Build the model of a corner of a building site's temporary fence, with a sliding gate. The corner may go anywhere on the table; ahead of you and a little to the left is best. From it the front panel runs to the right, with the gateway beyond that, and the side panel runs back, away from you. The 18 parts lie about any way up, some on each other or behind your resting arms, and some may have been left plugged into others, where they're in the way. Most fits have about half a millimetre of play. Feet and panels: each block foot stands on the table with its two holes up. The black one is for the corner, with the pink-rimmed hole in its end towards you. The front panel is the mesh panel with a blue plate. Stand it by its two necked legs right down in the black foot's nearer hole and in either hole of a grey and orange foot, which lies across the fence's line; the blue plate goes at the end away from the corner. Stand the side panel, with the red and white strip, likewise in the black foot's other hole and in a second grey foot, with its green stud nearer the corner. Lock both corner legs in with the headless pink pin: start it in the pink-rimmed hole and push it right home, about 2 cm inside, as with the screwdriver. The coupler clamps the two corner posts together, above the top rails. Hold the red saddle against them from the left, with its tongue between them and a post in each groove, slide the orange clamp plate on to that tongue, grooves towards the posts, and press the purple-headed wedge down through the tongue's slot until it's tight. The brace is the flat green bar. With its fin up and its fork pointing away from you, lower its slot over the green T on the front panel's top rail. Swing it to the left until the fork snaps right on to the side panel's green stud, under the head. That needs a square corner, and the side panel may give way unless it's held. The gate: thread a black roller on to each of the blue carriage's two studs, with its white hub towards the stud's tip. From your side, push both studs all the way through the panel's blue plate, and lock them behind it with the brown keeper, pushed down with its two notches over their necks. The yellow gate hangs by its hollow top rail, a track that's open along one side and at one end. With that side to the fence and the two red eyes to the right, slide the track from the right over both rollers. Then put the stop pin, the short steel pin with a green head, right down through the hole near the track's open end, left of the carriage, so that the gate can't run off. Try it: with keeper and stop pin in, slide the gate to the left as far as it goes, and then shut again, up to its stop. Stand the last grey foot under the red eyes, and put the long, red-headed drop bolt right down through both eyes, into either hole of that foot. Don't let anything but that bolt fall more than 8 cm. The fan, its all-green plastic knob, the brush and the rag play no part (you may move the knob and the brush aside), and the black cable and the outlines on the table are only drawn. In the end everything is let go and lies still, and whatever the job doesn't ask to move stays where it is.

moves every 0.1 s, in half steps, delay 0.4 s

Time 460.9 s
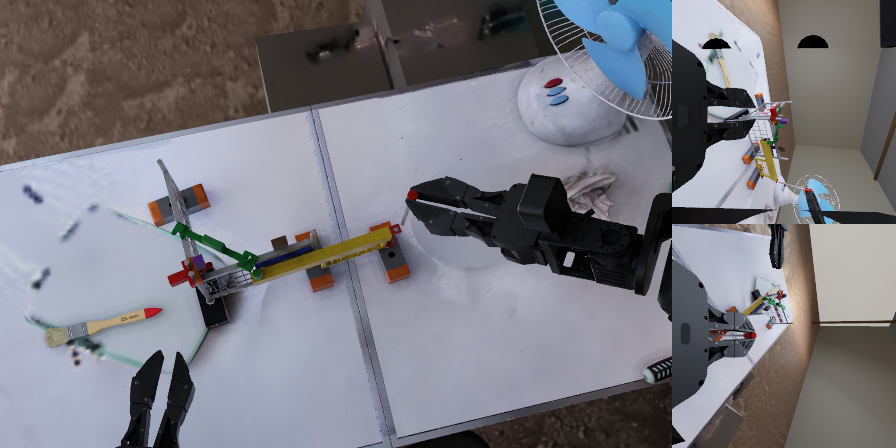C570 R521717339420546539541494591013e636642275 L440743292508524597600502492021e399683170

hold
hold
R502502501500500500509
R501506502
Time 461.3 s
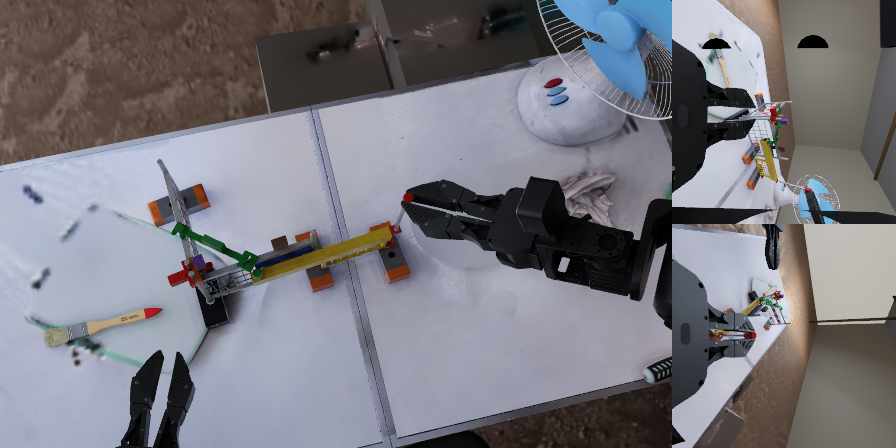C570 R520717338420545539542496591013e636643275 L440743292508524597600502492021e399683170

R501506502
R501504502
R501506502
R501508502
R501510502
R501510502
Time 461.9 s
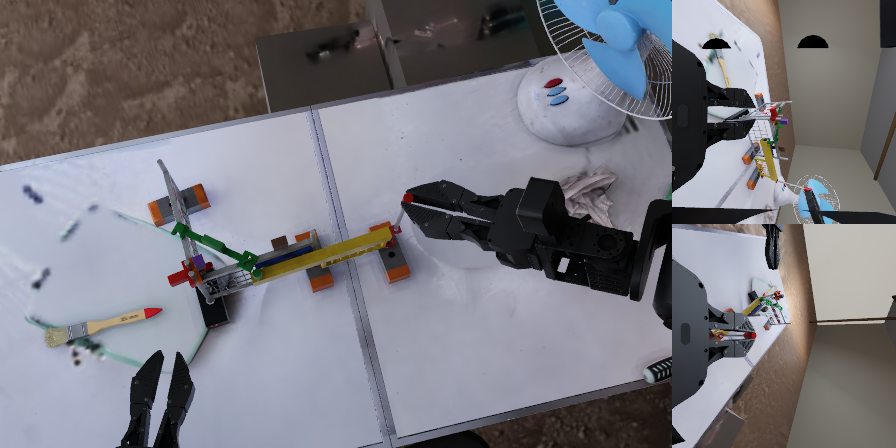C570 R520717338420545539542496591013e636644275 L440743292508524597600502492021e399683170

R499512502
R500510500
R500510500
R501510502
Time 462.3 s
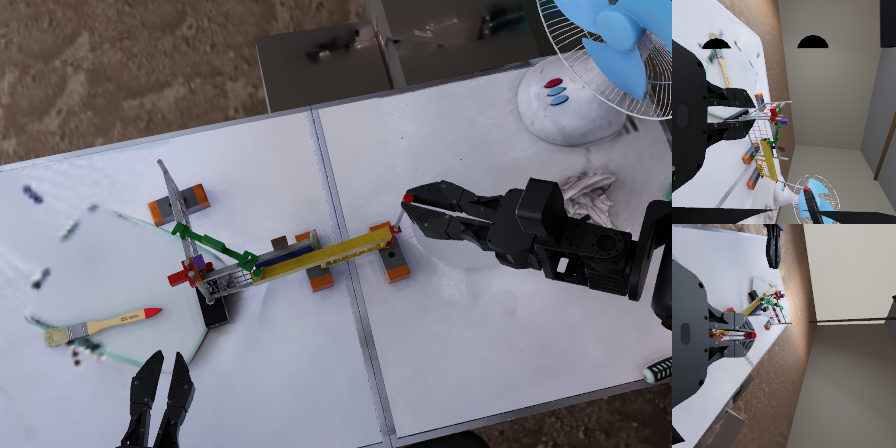C570 R520718338420545539542496591013e636645275 L440743292508524597600502492021e399683170

R501506502
hold
hold
hold
